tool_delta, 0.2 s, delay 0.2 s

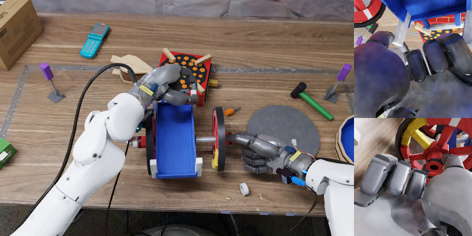R 138 759 450, -99 -1 15, -6 -90 -43, 28, tips -53 -141 238, -50 -180 238, -21 -141 139, -5 -146 136, 10 -155 126. L 56 695 549, 66 75 8, -15 2 99, 13, tips -42 152 224, -43 173 223, -19 147 133, 3 148 132, 18 156 121. Camera 848, 1 83 56, 100 -1 0

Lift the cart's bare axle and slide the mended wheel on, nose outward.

R503502513500500500472i500500500m500500500 L498498501500500500487i500500500m500500500r500500500
